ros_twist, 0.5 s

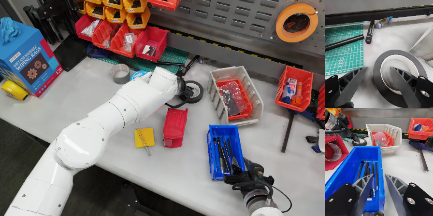R 476 -220 57, 80 24 -55, 29 -96 0, 30. L 753 61 12, 62 -15 -77, -24 -97 -1, 57. Camera 193 -34 772, 48 16 -86, 32 -95 0

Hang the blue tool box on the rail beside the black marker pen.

right_twist: {linear: {x: 0.001, y: 0.000, z: 0.000}, angular: {x: 0.00, y: 0.00, z: 0.02}}
right_gripper: {position: 0.000}
left_twist: {linear: {x: 0.000, y: 0.000, z: 0.000}, angular: {x: 0.00, y: 0.00, z: 0.00}}
left_gripper: {position: 0.014}
